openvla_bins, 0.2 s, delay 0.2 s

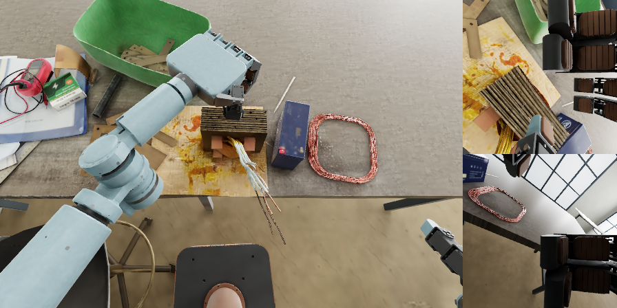R 394 132 371, -5 -53 85, -100 3 -4, 145, tips -79 -43 124, -125 -204 91, -101 -217 86, -14 -82 62, 5 -92 53. L 8 -119 476, -2 40 92, 29 -87 39, 48, tips -73 75 107, -79 132 114, -56 144 113, -12 83 62, 8 92 54. Camera 562, 2 -37 -93

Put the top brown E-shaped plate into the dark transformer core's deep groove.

128 128 128 128 128 128 254 128 128 128 128 128 128 128 128 128 128 128 128 128 128 128 114 133 122 127 130 127 146 127 126 129 125 135 128 125 135 127 128 128 128 128 128 128
